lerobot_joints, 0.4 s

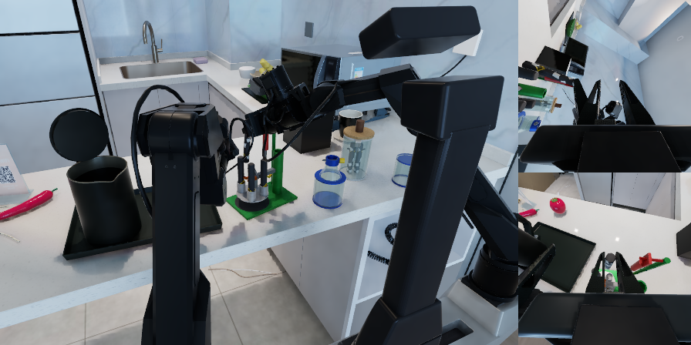R joints 44 132 -116 13 -24 13, 472 42 206, 83 28 -48, 30 -95 -2, 17. L joints -26 113 -39 -85 4 -117, 446 124 251, 92 -37 15, 6 49 87, 32. Camera -278 333 533, 80 -34 -49, -39 -92 0
{"right_j1.pos": 43.9, "right_j2.pos": 131.8, "right_j3.pos": -116.0, "right_j4.pos": 13.3, "right_j5.pos": -24.5, "right_j6.pos": 13.4, "right_grip.pos": 17, "left_j1.pos": -26.1, "left_j2.pos": 112.9, "left_j3.pos": -39.4, "left_j4.pos": -84.6, "left_j5.pos": 3.9, "left_j6.pos": -117.3, "left_grip.pos": 32}

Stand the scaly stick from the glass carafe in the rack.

{"right_j1.pos": 44.4, "right_j2.pos": 129.9, "right_j3.pos": -107.1, "right_j4.pos": 11.9, "right_j5.pos": -24.6, "right_j6.pos": 14.2, "right_grip.pos": 0, "left_j1.pos": -25.7, "left_j2.pos": 113.0, "left_j3.pos": -39.3, "left_j4.pos": -85.0, "left_j5.pos": 3.7, "left_j6.pos": -117.3, "left_grip.pos": 32}
